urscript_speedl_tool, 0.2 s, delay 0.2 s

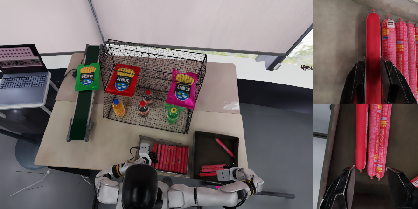R 361 1039 122, -20 96 21, -7 -22 97, 36. L -5 1095 228, 42 73 53, 90 -42 -14, 15. Camera 1113, 1 90 44, 100 -1 0

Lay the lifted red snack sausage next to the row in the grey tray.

speedl(in_tool([-0.014, -0.033, 0.065, 0.43, 0.01, 0.04]), a=5) # right
rq_move(172) # right
speedl(in_tool([-0.006, 0.004, -0.010, 0.05, 0.01, -0.02]), a=5) # left
rq_move(167) # left
